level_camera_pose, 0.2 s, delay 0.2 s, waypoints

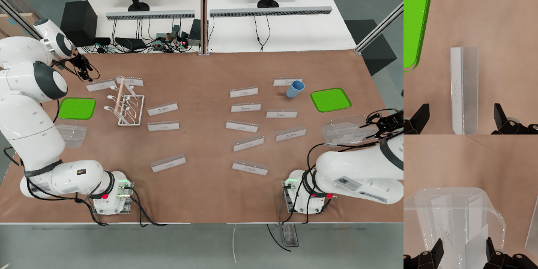R 927 842 326, -29 96 -7, 16 -2 -99, 61. L -744 833 734, 0 100 -1, -22 1 97, 89. Camera 936, -1 94 35, 100 1 0
R732710332471596493516498401061 L314708434500600499478501597089

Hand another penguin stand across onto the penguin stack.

R734713333472596495517500401021 L314708434500600499478500598089
